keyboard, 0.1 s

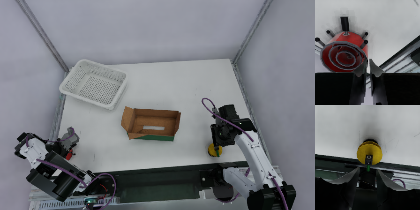R 298 850 245, -2 99 17, 99 0 13, 39. L -460 899 195, 21 95 21, 71 0 -71, 10. Camera 959, 0 88 48, 100 0 0

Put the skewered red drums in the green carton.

R> x1 L> d1 s1 x1
